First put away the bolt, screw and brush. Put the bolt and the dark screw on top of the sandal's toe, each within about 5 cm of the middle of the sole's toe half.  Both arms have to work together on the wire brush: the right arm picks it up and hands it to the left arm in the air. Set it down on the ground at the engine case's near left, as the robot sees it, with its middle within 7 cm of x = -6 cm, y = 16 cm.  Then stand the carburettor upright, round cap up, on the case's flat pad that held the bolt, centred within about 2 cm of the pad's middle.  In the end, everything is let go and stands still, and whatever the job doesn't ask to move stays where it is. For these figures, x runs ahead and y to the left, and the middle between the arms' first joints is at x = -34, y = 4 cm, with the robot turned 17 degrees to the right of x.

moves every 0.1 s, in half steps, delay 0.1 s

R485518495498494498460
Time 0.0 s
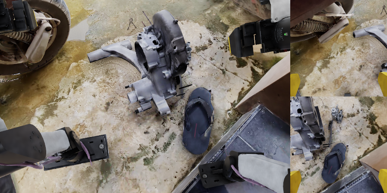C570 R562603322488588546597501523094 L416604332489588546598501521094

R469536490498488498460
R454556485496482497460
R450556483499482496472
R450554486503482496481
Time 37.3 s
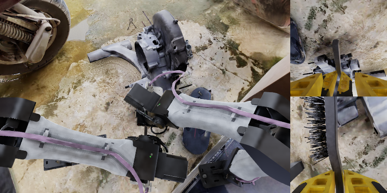C570 R499678294479597515598522497010 L498666271502594535400500506038

L505500497
hold
hold
hold
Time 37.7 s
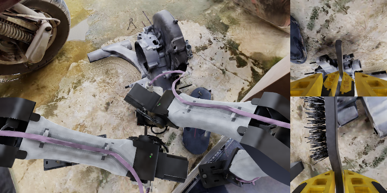C570 R499678294479597515598522497010 L499666270503594534400501506038

hold
L499520504500498502500
L501538506500496502500
L499544508
L490550510
L490544510
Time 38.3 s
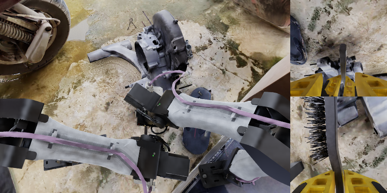C570 R499679294479597515598522497010 L501669271504594534400502505038

L490540510
L492532509
L490530508
L488530508
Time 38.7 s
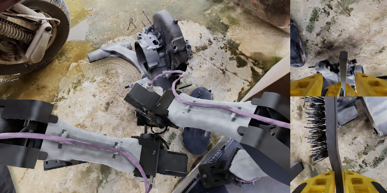C570 R499679294479597515598522497010 L501673272504594534400503504038

L486532510
L484532509501498506500
L486532510
L484526507
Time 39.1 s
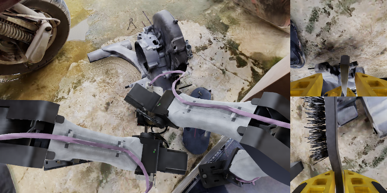C570 R499679294479597515598521497010 L501676273504594534400503504038

L483520505
L483514503
L483514503
L481514503501500506500
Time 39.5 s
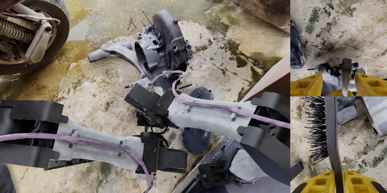C570 R499679294479597515598521497010 L502677274504594534400503504038

L481514503501500506500
L483512503501500506500
L489508502
L496502501
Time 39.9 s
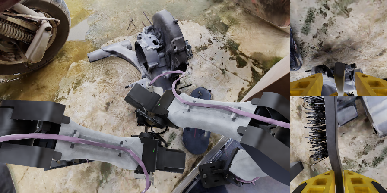C570 R499679294479597515598521497010 L500678274502594534400501504038

hold
L500500500500500500461
L500500500500500500461
L500500500500500500484
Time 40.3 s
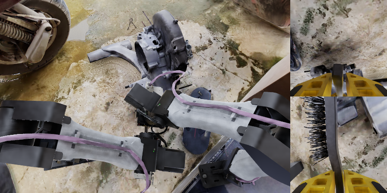C570 R499679294479597515598521497010 L499679274502594534400501504013

L500500500500500500490
L500500500500500500490
L500500500500500500490
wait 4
R498500500502500500522
R498500500502500500522
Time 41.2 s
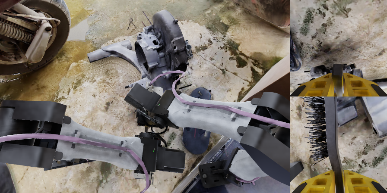C570 R499679294480597515598521497012 L499679274502594534400500504009

R498500502502500500517 L500500500500500500491
L502498500500500498491
L502498500502500498491
hold
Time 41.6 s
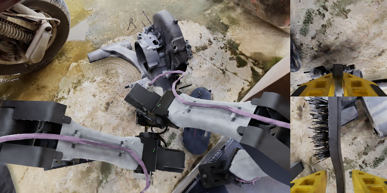C570 R499679294479597515598522497030 L499679274502594534400500504009

R506484501
R510470502
R514452511504504501500
R516434521506504503500
R518424546509506504500
R521422561512508502500
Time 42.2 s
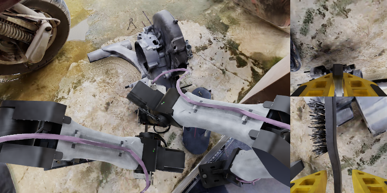C570 R501674295479597516597522495030 L499679274502594534400501504009

R517442548510506500500
R519448550511504496500 L491500515500496500491
R520448557513504494500 L483502527500494502491
R521438575515506495500 L477502538502492502491
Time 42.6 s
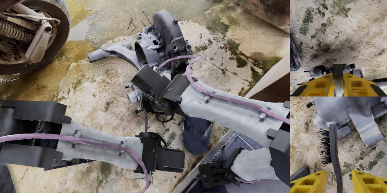C570 R504666303479596521597523492030 L498679275501594534400500503009

R516452558513506496500 L487498528
R514460557514504490500 L487498534503492496491
R511466561513506484500 L481500545505484497491
R510460579516508481500 L470504562507476497491
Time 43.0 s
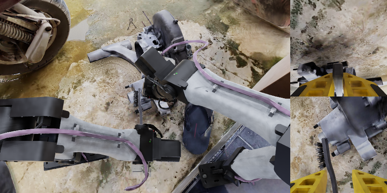C570 R505659313481594528597522490030 L495680280497593535400499496009

R509466569515508485500 L479500547505482497491
R508472569515508483500 L475504548505486495491
R503476572517510477500 L469506555503488493491
R496472587519512475500 L458510570504486491491
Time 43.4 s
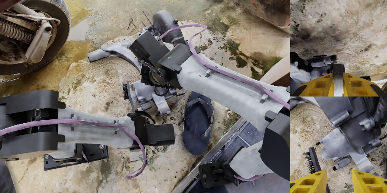C570 R505655324489593536598516488030 L489682289492593537402499483009

R501476571516510479500 L474506554503492493491
R503480570518512479500 L476506552503494493491
R501484573519512477500 L474508554502494490491
R492484588523514474500 L458512563502488490491
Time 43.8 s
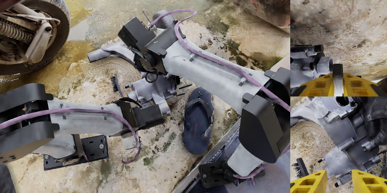C570 R502652335499590543598509485030 L481684298490592537404501472009

R495488570520512479500 L473508548500494492491
R497490569520514479500 L480520533498494491491
R496490575522514478500 L479532527498490491491
R485490591527516477500 L463548526495482495491
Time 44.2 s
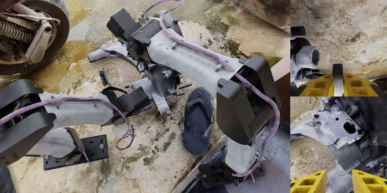C570 R499652346509585551598502481030 L473686306488592537407503463009

R493494568522514482500 L474538518494486497491
R503502562522516482500 L495548507497490495491
R506504564526516480500 L506562499498492491491
R501502569528516483500 L505568493497490493491
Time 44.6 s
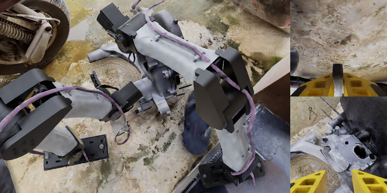C570 R496653357518579559597496476030 L466694308483593533411500453009

R503500549521514488500 L508574491500490492491
R507494530514510492500 L520572502504490489491
R509484518511508496500 L523552506504494489491
R507482516508506500500 L525548507505494487491
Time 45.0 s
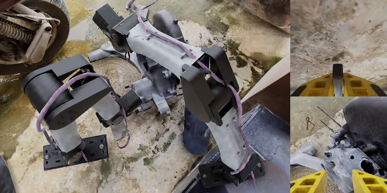C570 R495655363525573563596492472030 L463706304478593528414495450009

R508486514506506499500 L527544509507496487491
R506488511506506499500 L522542504504498491491
R506492509506506499500 L520540504501498492491
R506502503 L522532510504498489491
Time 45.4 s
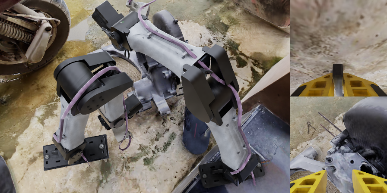C570 R495653364526571565595493470030 L464713304479593528415496448009

R504506501 L522532510504498491491
R502506500 L519526506501498492491
R500504500 L517522505501500492491
L517520505501500492491
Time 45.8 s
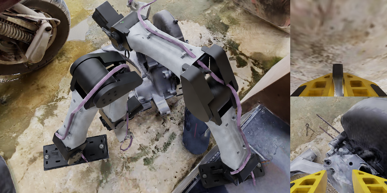C570 R496654365527570566595492469030 L465718305480593530415498447009

L514522503
L512522500
L512522500
L512516500
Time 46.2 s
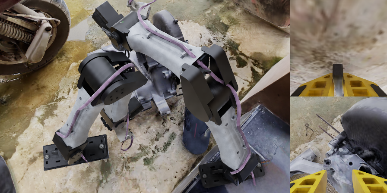C570 R496654365527570565595492469030 L465720305481593530415500447009

L510510500
L510506500
L508506500
L507506497
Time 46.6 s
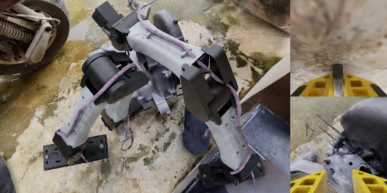C570 R496654365527570565595492469030 L466721306482593531415501447009

L507506497
L505506497
L505504497
L503502496
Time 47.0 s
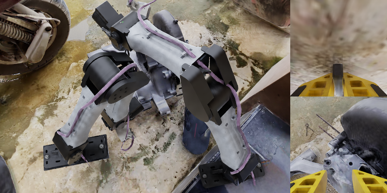C570 R496654365527570565595492469030 L466722306482593531415501447009

hold
hold
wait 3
R510514514 L502502498498500500522
R517528530 L502502498498500500522
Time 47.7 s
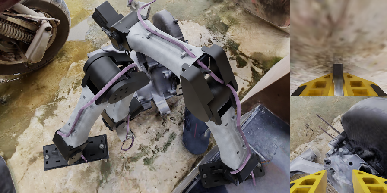C570 R496654365527570565595492469030 L466722306482593531415501447011

R521540539 L500500498498500500517
R521548541 L494498499
R514550533496496499500 L486486497497500504500
R505548527496494501500 L482472497495500503500
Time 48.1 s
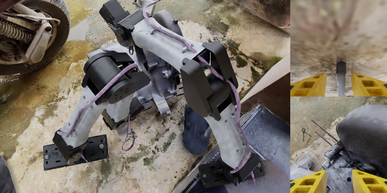C570 R500657371529569566594493466030 L468722305484594530415502448030

R497536516496492501500 L479462494491498502500
R495526507495492503500 L475458493487498502500
R492518500495494503500 L475462491483498503500
R493516497495494503500 L472464487481498505500
